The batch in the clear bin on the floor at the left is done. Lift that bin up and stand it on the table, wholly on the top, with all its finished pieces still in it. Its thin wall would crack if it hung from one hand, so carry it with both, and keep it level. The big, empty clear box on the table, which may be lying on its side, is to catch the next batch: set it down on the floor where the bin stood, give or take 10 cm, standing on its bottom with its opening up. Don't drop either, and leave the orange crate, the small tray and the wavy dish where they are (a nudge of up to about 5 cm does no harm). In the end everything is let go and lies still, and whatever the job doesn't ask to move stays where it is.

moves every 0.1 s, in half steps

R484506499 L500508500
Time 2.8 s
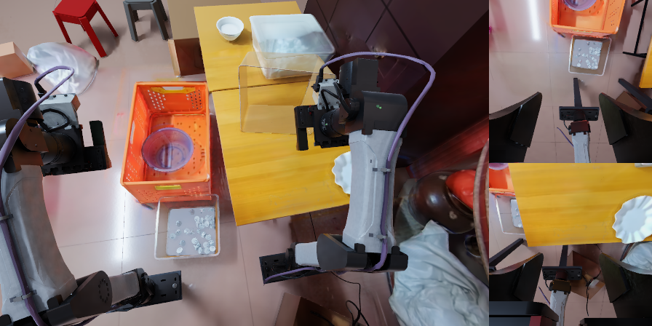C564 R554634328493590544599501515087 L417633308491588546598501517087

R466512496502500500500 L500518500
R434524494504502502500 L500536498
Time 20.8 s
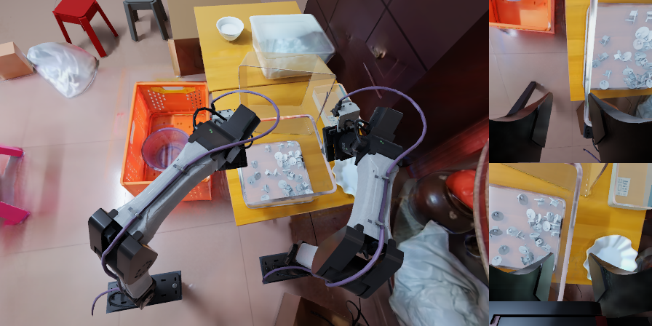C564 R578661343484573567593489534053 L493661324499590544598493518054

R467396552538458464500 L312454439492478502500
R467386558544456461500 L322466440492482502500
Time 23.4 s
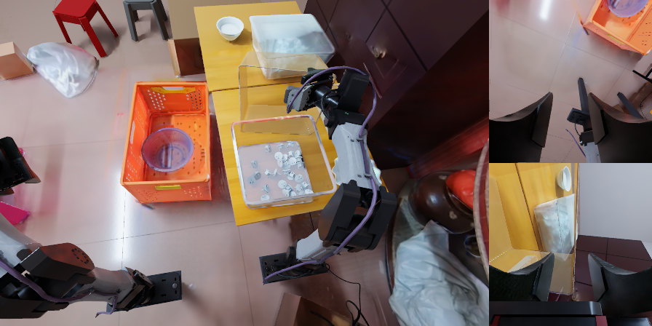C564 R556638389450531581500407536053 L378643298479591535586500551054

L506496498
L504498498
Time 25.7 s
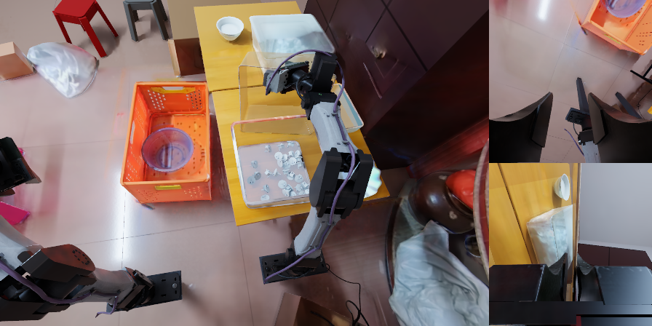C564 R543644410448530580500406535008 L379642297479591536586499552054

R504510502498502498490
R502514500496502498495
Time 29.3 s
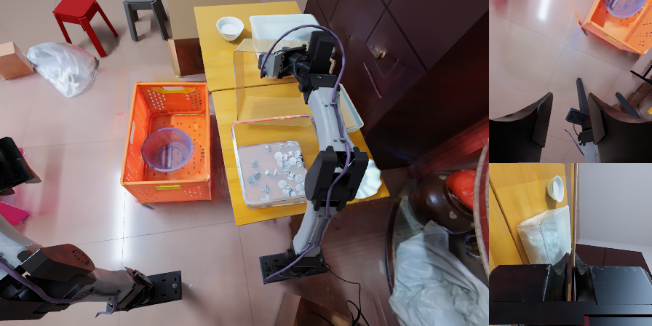C564 R539634414450531580500407536006 L379642298479591536586499552054

R500510502
R500510500
R478506503498496500495
R456504507498494500495
R408496509500488500495
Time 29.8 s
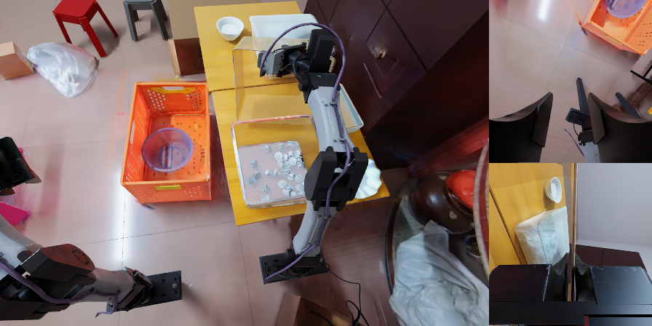C564 R537630414449529581500406534006 L379642298479591536586499552054

R364502512498484500495
R324520512496482500495
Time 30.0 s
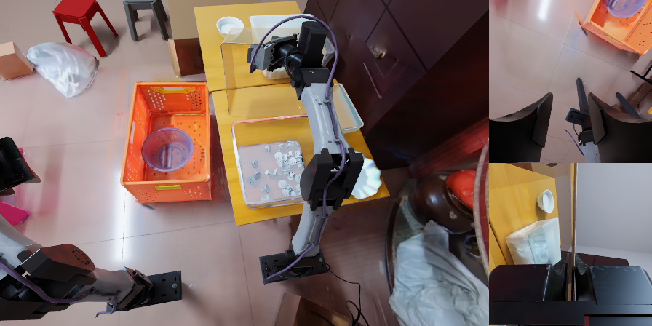C564 R525623414443525578497404528006 L379642298479591536586499552054

R310546511490484501495
R314568505486492499495
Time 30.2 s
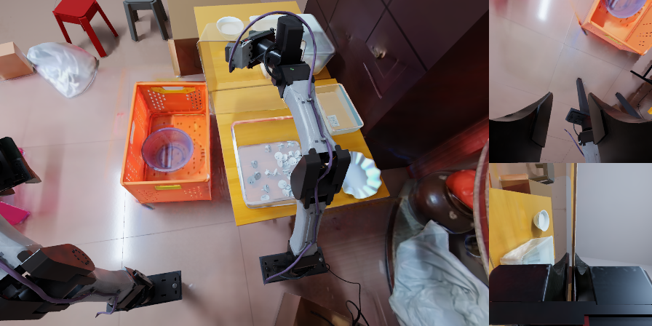C564 R506621413436522574495403525006 L379642298479591536586499552054

R324576500484500499495
R335576490486508497495
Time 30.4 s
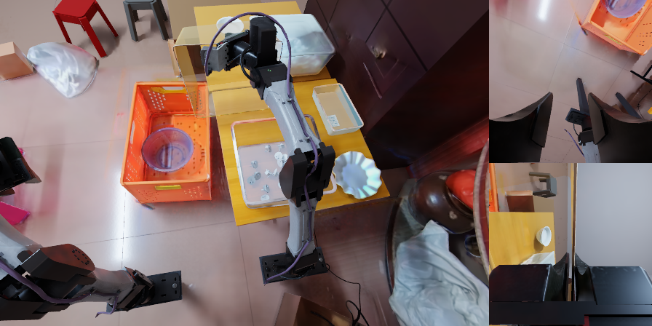C564 R490623410432523570494404526006 L379642298479591536586499552054

R341570481488514499495
R344568471490518499495
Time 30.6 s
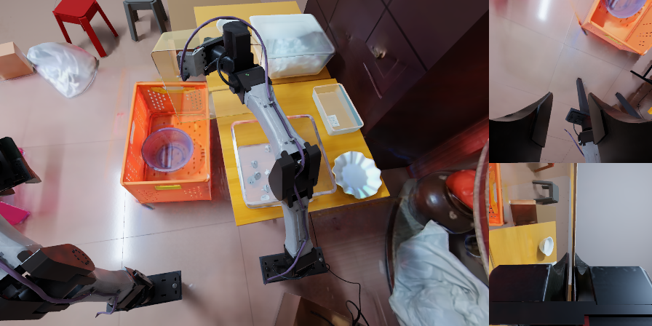C564 R475625406431524569493404527006 L379642298479591536586499552054

R344566465492520498495
R349572457494522498495
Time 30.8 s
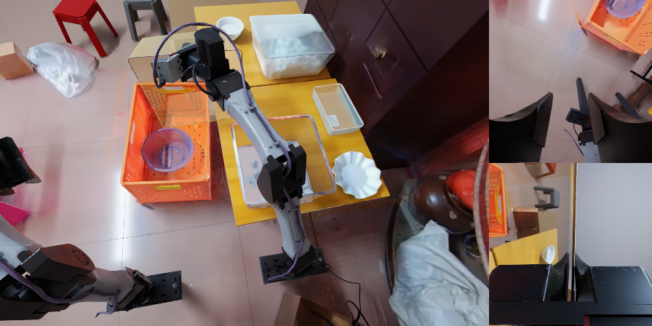C564 R460627400431524568493404527006 L379642298479591536586499552054

R355578450494524498495
R372596437492530496495
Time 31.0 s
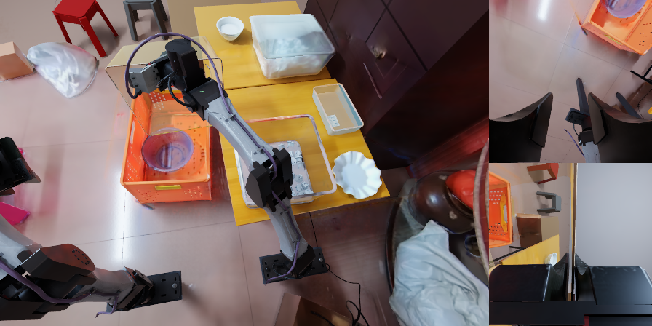C564 R446630393432525569493404528006 L379642298479591536586499552054

R386606429492536498495
R421630415488548497495
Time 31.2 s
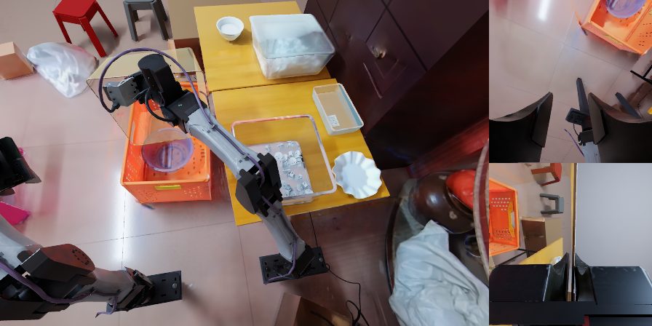C564 R434634384434526571493404529006 L379642298479591536586499552054

R450652405486558499495
R498686402472570498495
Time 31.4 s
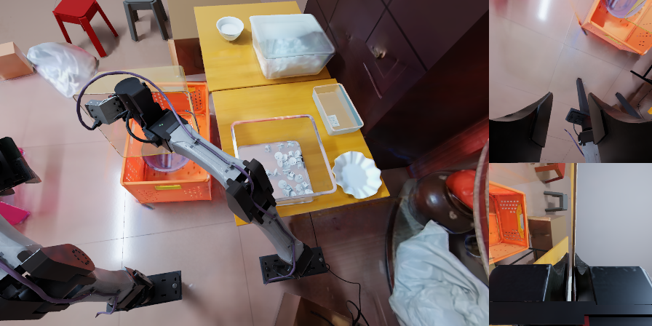C564 R427645374440530574494406533006 L379642298479591536586499552054

R538688402462578498495
R577668409454586505495
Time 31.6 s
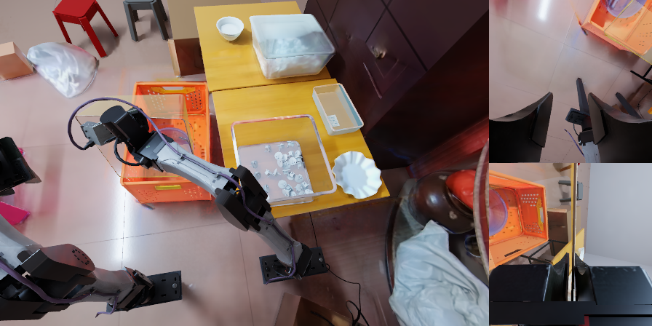C564 R425658363450538578498410543006 L379642298479591536586499552054

R599656414448590509495
R617662417439592512495
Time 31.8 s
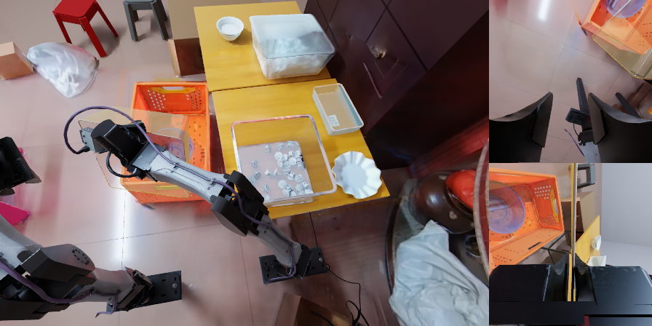C564 R428665356460545580512416553006 L379642298479591536586499552054

R629674414432592508495
R633676410430590510495
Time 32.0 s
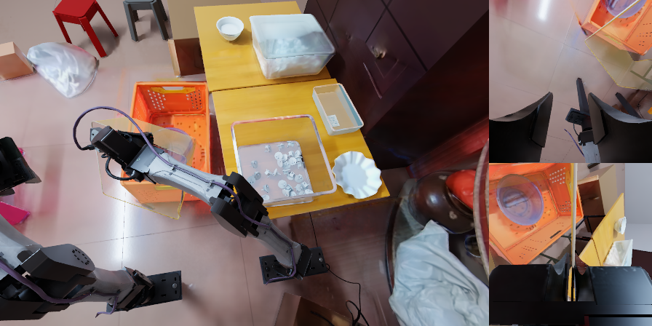C564 R434673351470556577528428563006 L379642298479591536586499552054

R633674406433588512495
R626672398437586516495
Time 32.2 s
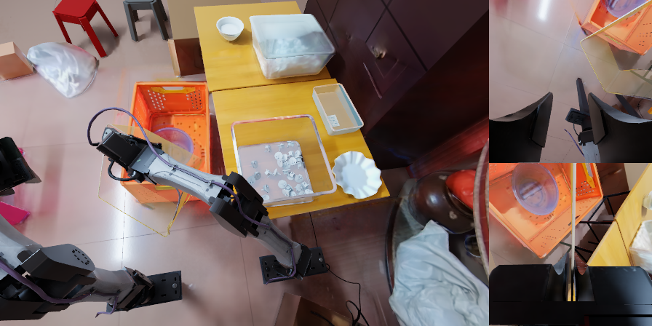C564 R440683346479566573544440567006 L379642298479591536586499552054

R626670390437584520495
R621650383442584527495
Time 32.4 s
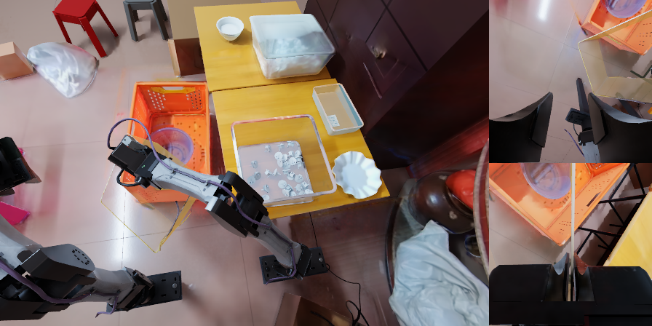C564 R447697338487575564558453566006 L379642298479591536586499552054

R611622383450586535495
R597604380461588544495
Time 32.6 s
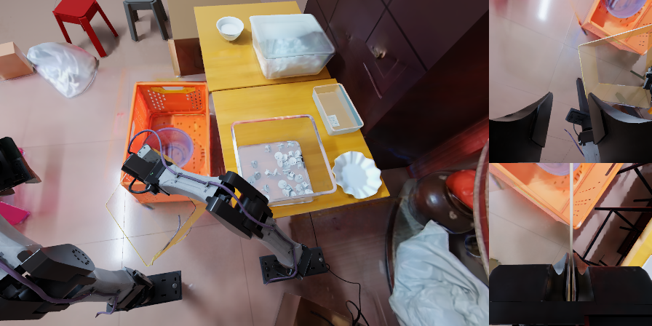C564 R455707329493582556573466560006 L379642298479591536586499552054

R583602383469592552495
R577618379475592554495
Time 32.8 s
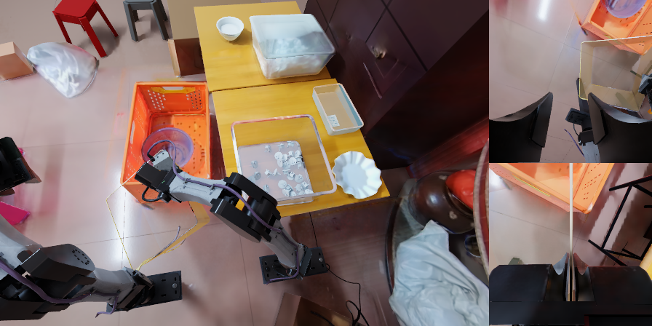C564 R461714321493585552587479545006 L379642298479591536586499552054

R571636374479592551495
R561660382485580545495
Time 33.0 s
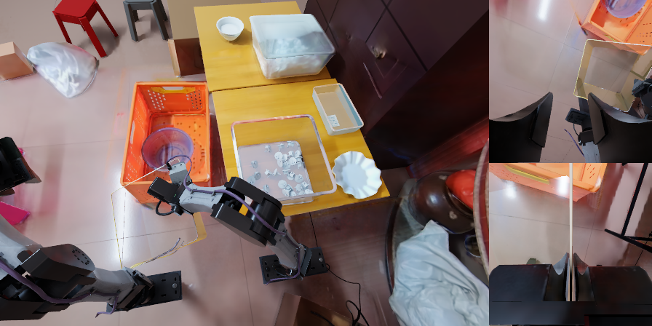C564 R466724312493587550595491529006 L379642298479591536586499552054

R554672397488570541495
R544688429494556532495
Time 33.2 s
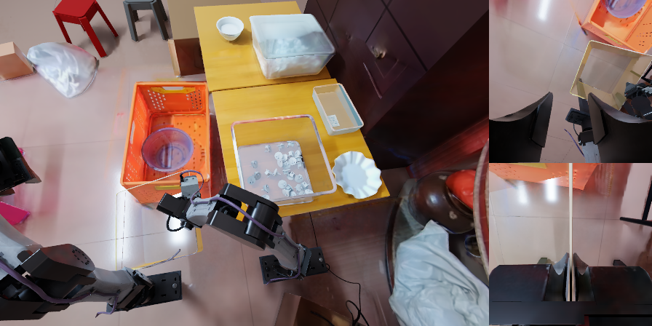C564 R467734305489587549598503517006 L379642298479591536586499552054

R543712453495544524495
R552726471495532514495
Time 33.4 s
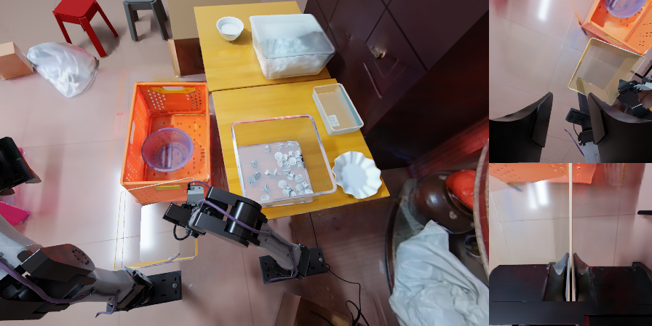C564 R467750302487586549599510509006 L379642298479591536586499552054

R561724476494522508495
R553716483496514504495
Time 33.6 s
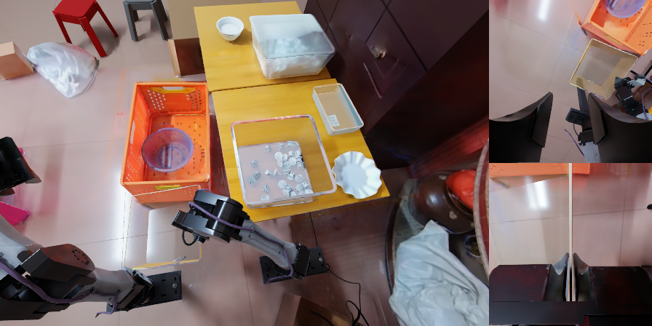C564 R471768300487587548599510507006 L379642298479591536586499552054

R537708490498510506495
R526694494500510506495
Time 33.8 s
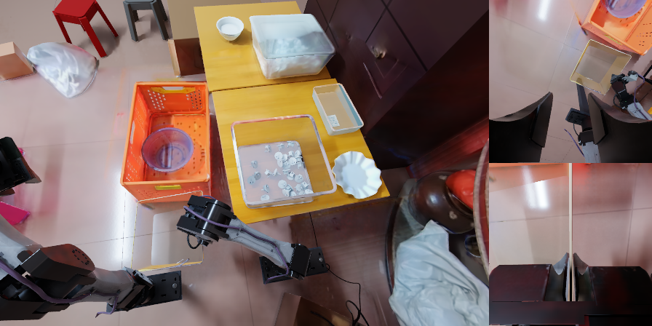C564 R471784300485586548599513507006 L379642298479591536586499552054

R530682494500510504495
R544652491498510498495
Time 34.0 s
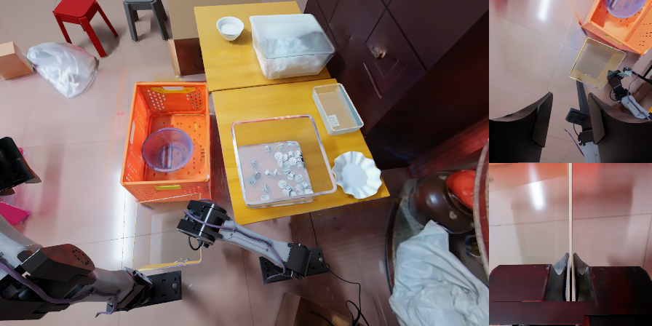C564 R467796301481585549598518508006 L379642298479591536586499552054

R559628484496510492495
R573596480493510486495
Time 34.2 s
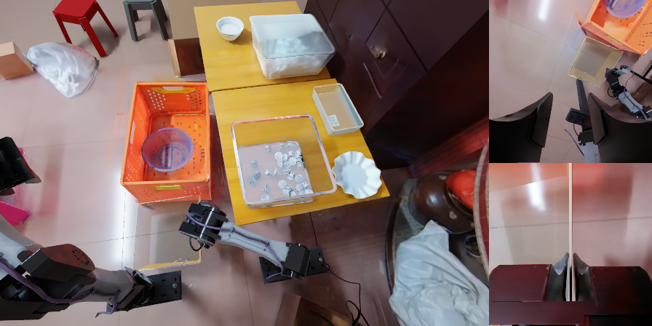C564 R466804302479584550598520508006 L379642298479591536586499552054

R577576479493510484495
R579556479493512484495
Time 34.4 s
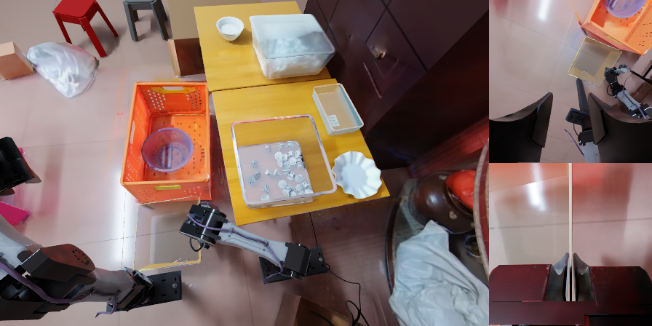C564 R465806302478584550598520508006 L379642298479591536586499552054

R581546479493512484495
R585544477493512482495
